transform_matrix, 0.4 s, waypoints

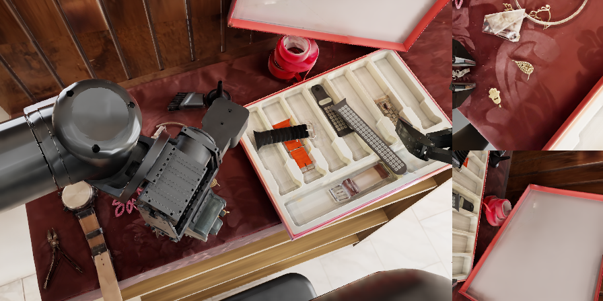R 360 -325 112, 92 29 -27, 29 -96 -2, 107. L 319 31 15, 1 0 -100, -74 -68 0, 20. Camera 160 37 621, 38 -14 -91, -34 -94 0
right matrix: 0.268 0.295 0.917 0.360 0.060 -0.955 0.289 -0.325 0.962 -0.022 -0.274 0.112; gripper: 0.107
left matrix: 0.677 -0.736 0.006 0.319 -0.736 -0.677 0.000 0.031 0.004 -0.004 -1.000 0.015; gripper: 0.020

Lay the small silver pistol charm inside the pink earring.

left matrix: 0.673 -0.740 0.001 0.319 -0.740 -0.673 0.000 0.031 0.001 -0.001 -1.000 0.012; gripper: 0.002
